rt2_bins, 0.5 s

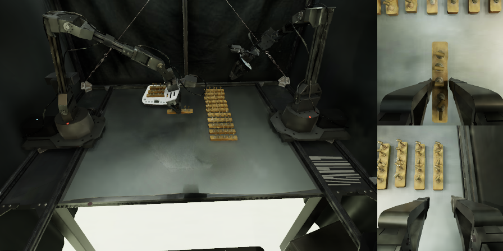R 363 -251 89, 2 64 -77, 100 -3 0, 27. L 68 40 74, 0 -34 -94, -100 4 -2, 22. Camera -696 24 588, 79 -3 -62, -4 -100 -1

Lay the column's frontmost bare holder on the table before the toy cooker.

0 128 128 128 128 128 128 129 165 172 128 127 128 128 255
